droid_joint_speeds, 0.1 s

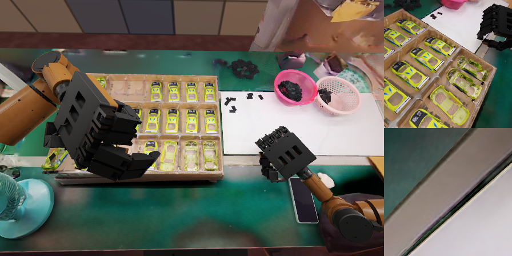R joints 103 -58 19 100 90 60 95, 414 -278 35, 32 -1 -95, -95 -3 -32, 4, tips -96 -85 137, -82 -93 135, -49 -95 128, -37 -90 43, -19 -109 34. L joints -143 -57 -48 65 -159 -99 -58, 305 167 357, 1 -49 -87, -26 -84 47, 67, tips -95 70 152, -115 139 154, -91 159 152, -37 90 43, -19 109 34. Camera 180 44 776, 41 -4 -91, -3 -100 3

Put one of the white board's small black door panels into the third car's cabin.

[0.28, 0.17, 0.40, 0.64, 1.00, -0.53, -0.80, 0.98, 0.000, 0.000, 0.000, 0.000, 0.000, 0.000, 0.000, 0.000, 0.000, 0.000, 0.000, 0.000, 0.000, 0.000, 0.000, 0.00, 0.00, 0.00, 0.00, 0.00, 0.00, 0.00, 0.56, 0.000, 0.000, 0.000, 0.000, 0.000, 0.000, 0.000, 0.000, 0.000, 0.000, 0.000, 0.000, 0.000, 0.000, 0.000]
